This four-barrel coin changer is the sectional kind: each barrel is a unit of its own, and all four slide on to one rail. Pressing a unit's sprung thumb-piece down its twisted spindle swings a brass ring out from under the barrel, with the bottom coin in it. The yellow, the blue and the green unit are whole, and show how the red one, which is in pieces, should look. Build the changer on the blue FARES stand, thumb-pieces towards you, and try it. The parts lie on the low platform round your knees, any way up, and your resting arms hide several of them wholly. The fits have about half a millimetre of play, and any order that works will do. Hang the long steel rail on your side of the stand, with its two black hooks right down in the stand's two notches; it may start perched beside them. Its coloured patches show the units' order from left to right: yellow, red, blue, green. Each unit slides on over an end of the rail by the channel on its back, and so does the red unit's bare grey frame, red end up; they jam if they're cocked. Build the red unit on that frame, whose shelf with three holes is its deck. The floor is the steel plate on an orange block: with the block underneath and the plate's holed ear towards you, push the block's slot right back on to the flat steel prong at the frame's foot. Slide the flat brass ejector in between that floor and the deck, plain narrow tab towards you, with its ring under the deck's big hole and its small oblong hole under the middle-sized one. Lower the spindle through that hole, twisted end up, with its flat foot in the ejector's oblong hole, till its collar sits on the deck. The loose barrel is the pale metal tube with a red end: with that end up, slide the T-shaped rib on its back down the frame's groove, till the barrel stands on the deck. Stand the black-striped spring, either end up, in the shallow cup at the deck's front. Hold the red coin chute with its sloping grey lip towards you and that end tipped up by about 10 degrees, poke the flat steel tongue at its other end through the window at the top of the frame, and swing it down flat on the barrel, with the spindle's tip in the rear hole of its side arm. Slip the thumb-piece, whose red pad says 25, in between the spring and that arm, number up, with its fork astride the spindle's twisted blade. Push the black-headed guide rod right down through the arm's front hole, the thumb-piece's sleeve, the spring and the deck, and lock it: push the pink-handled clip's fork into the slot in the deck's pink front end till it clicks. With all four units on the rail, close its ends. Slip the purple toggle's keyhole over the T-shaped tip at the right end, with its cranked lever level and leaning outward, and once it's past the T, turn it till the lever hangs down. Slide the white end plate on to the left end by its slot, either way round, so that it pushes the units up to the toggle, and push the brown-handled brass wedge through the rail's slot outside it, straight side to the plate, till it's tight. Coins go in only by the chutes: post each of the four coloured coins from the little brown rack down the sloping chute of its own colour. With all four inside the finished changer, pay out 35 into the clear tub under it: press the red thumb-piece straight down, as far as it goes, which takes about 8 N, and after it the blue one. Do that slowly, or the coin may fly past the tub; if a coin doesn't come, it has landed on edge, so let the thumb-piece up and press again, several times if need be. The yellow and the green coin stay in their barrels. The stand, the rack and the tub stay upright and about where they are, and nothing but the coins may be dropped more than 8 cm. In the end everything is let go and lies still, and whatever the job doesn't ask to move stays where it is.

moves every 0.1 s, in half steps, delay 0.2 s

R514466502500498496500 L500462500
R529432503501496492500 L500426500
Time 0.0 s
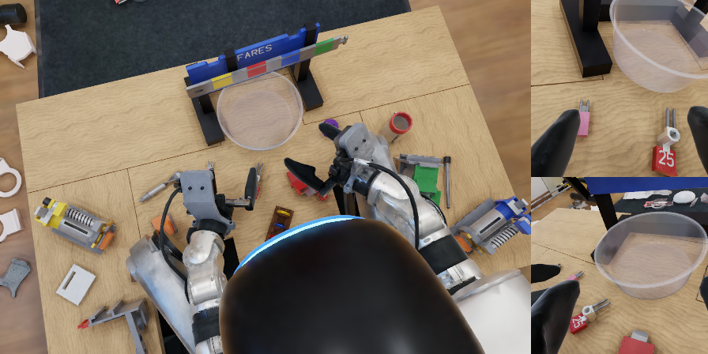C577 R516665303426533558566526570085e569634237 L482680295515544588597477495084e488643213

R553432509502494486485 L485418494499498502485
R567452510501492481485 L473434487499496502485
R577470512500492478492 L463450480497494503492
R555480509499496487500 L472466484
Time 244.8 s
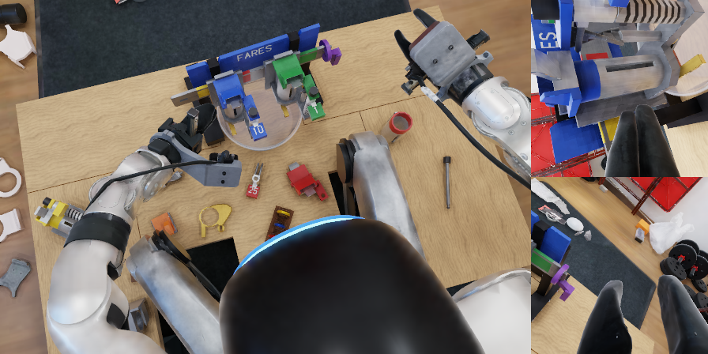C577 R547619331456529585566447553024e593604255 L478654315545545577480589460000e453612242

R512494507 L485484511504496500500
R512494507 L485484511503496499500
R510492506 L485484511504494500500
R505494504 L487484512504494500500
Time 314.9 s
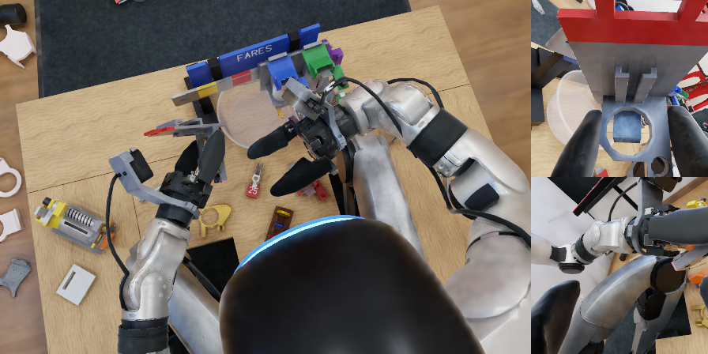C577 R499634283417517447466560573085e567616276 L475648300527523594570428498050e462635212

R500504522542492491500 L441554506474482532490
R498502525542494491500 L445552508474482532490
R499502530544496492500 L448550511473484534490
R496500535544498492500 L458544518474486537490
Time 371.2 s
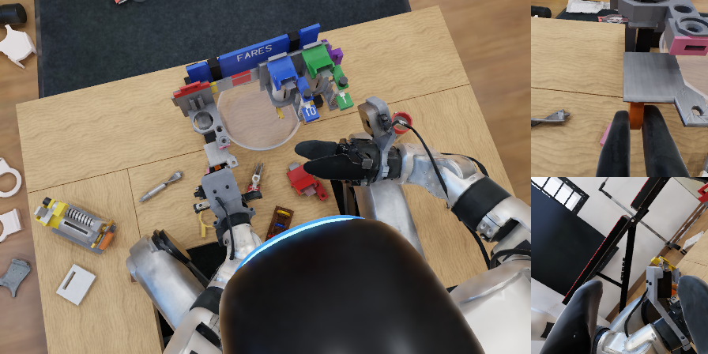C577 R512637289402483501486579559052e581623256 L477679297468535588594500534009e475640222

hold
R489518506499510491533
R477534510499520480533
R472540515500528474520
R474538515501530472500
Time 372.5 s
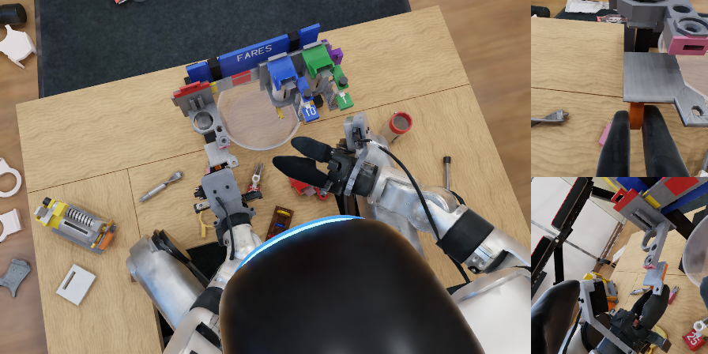C577 R507650296410515541536578551085e579627247 L477679297468535588594499534009e475640222

R506506511498520488500
R507506509497520490500
R510506508497520490500
R508504506499518493500
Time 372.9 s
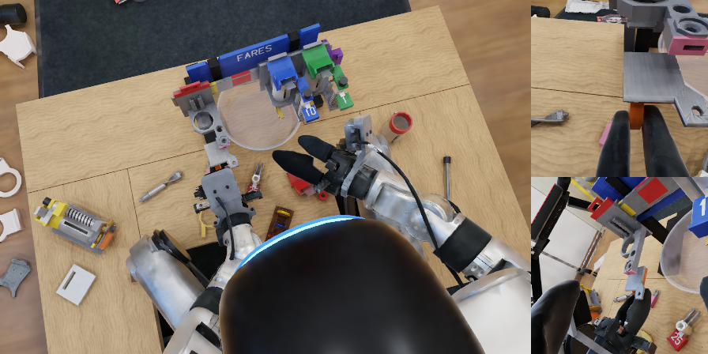C577 R509652298418522553548576543085e578628244 L477679297468535588594499534009e475640222

R503500503500510496500
hold
R496498498
R495496496
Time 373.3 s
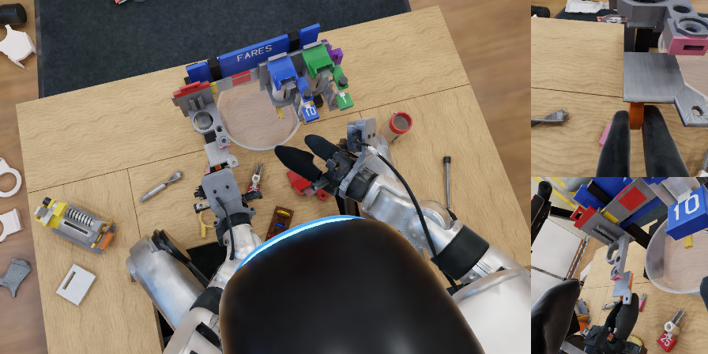C577 R511653299423526559555575538085e578629242 L477679297468535588594499534009e475640222

R495496496
R495498496
R497500497
R497500497
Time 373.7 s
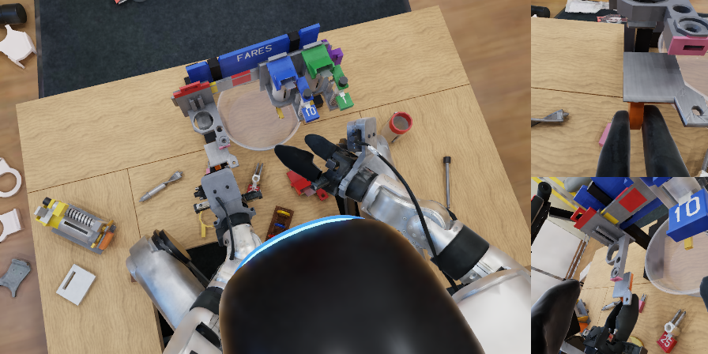C577 R510652299423526559554575538085e578629242 L477679297468535588594499534009e475640222

R497500497
R497500497
R497500497
R497500497
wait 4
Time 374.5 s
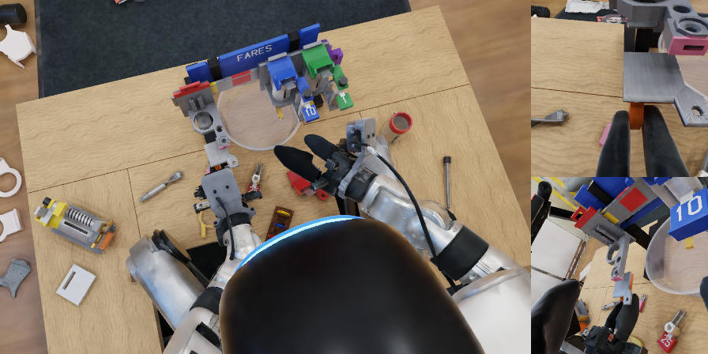C577 R510652299423526558554575539085e578629242 L477679297468535588594499534009e474640222

hold
L495492502
L488486504499500502492
L489484511
L496486516
L494490515
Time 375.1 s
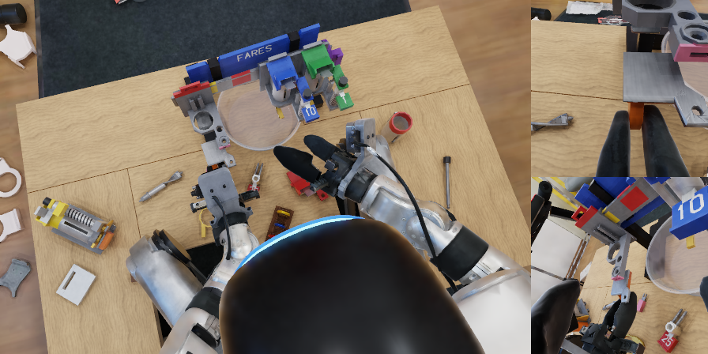C577 R510652299423526558554575539085e578629242 L475677298468535588594501534009e473640222

L495494513
L496494516
L493496517
L493500512
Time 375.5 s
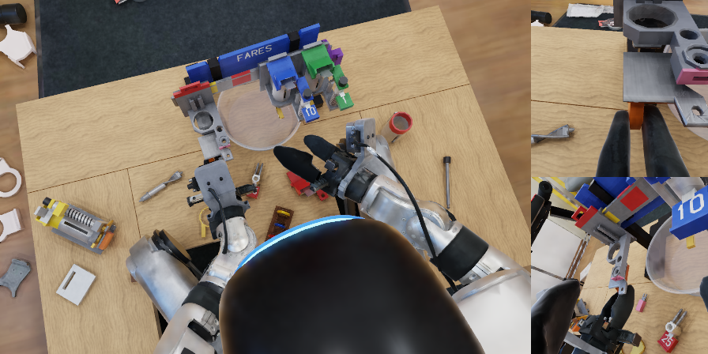C577 R510652299423526558554575539085e578629242 L474676301468534588594501534009e473639224

L498502506
hold
hold
hold
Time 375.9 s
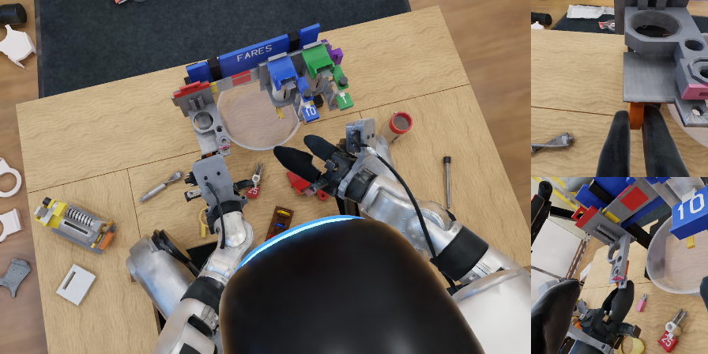C577 R510652299423526558554575539085e578629242 L474676302468535588594501534009e473639225

hold
L501498503
L504500502503502499492
hold
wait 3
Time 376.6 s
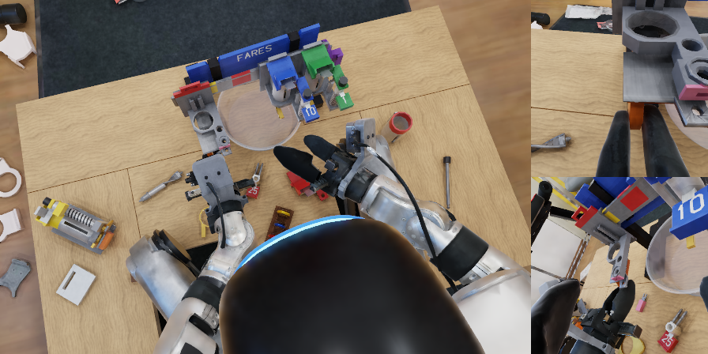C577 R510652299423526558554575539085e578629242 L474676302468534589594500534009e473639225

L501498503
L500498506
L499500508
L496500509
